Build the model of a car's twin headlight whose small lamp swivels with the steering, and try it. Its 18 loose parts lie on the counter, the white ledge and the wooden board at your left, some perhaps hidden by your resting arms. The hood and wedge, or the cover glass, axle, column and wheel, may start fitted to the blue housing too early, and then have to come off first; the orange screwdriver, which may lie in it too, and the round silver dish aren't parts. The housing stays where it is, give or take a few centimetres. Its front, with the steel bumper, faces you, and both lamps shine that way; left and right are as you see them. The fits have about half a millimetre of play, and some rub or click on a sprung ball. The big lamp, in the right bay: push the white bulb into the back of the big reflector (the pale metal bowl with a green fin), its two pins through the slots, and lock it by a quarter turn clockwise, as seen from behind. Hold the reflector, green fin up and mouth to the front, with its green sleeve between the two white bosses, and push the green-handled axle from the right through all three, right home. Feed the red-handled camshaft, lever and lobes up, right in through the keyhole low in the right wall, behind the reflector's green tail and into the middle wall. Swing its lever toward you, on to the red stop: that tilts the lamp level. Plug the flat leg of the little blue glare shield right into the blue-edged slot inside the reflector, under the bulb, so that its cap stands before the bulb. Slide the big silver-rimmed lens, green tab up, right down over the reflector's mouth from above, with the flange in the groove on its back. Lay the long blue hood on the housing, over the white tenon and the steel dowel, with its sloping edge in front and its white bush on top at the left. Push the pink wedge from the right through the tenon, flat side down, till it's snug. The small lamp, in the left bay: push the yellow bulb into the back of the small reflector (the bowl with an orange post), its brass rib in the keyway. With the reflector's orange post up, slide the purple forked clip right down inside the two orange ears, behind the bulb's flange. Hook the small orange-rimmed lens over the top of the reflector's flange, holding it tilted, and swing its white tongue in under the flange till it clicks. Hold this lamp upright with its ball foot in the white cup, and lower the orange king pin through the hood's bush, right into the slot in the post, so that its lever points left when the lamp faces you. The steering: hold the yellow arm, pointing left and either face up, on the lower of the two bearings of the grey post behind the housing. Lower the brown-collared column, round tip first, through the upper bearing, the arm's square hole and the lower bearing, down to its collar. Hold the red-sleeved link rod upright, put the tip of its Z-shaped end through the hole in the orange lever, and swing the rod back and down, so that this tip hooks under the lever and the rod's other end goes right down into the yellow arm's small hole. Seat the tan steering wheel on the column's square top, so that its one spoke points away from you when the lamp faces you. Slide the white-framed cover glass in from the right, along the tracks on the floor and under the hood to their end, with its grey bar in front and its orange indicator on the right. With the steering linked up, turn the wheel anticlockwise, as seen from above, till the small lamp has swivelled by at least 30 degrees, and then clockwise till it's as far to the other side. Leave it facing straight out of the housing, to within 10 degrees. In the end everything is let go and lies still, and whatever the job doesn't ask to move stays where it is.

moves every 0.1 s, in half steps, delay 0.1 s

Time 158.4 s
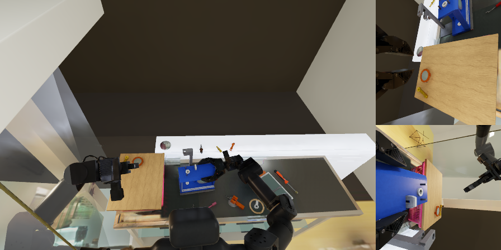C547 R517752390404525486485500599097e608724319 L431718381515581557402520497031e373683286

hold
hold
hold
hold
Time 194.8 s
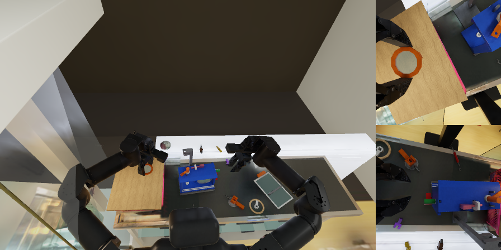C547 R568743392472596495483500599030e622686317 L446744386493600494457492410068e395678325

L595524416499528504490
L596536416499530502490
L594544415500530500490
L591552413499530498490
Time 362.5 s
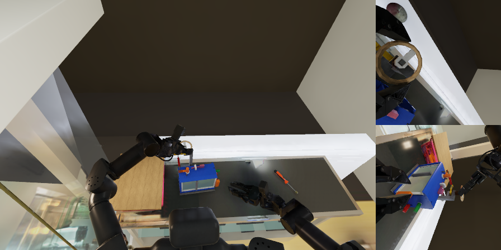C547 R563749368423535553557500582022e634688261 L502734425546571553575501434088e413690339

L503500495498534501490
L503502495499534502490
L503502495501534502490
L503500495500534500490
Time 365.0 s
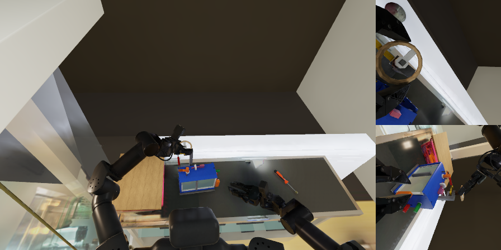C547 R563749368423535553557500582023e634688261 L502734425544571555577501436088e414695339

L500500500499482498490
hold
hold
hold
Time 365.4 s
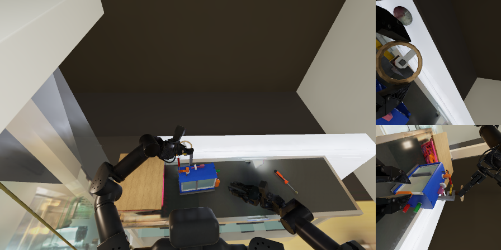C547 R563749368423535553557500582023e634688261 L501734426539571559584500445088e416698340

hold
L501500498500500500514
L502500499500500500513
L502500499500500500512
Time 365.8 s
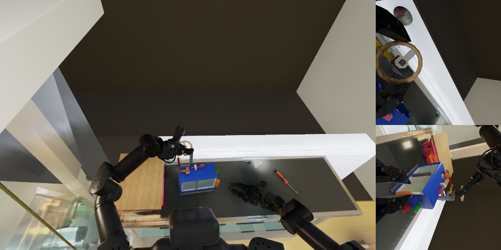C547 R563749368423535553557500582023e634688261 L502734425539571559584500445092e416698340

L499498502500500500506
hold
L497498503
hold
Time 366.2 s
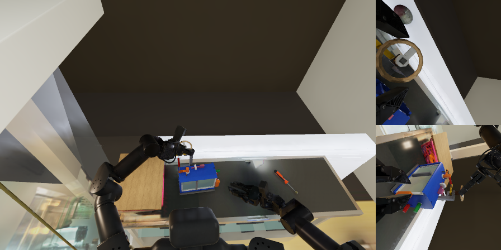C547 R563749368423535553557500582023e634688261 L502734425539571559583500445101e415698339

hold
L487478483
L475458465
L470442461
L468442461
L468442461
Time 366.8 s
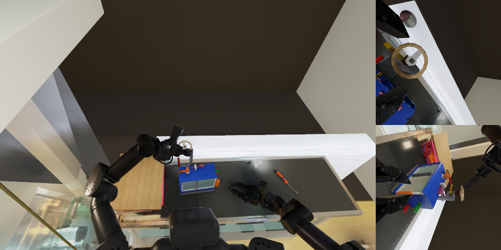C547 R563749368423535553557500582023e634688261 L498727418539572558583500445101e411696337

L468442461
L481464478
L493484496
hold
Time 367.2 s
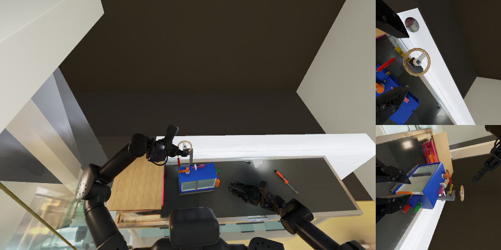C547 R563749368423535553557500582023e634688261 L493718412539571559583500445101e406692335

hold
hold
hold
hold
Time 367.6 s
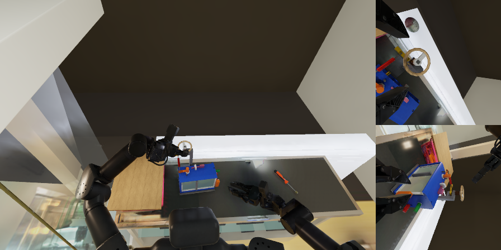C547 R563749368423535553557500582023e634688261 L493718412539571559583500445101e406692335

hold
hold
hold
hold
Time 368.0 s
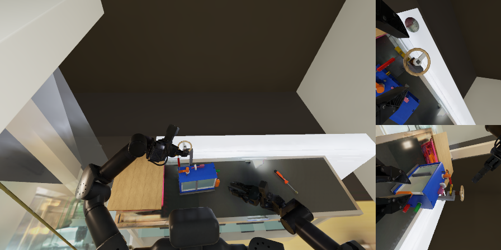C547 R563749368423535553557500582023e634688261 L493718412539571559583500445101e406692335

hold
hold
hold
hold
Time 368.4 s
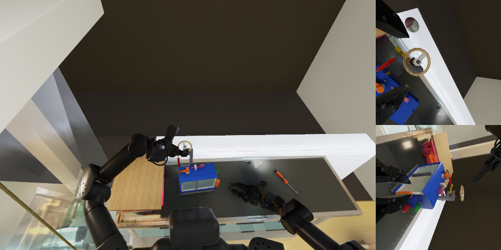C547 R563749368423535553557500582023e634688261 L493718412539571559583500445101e406692335

done
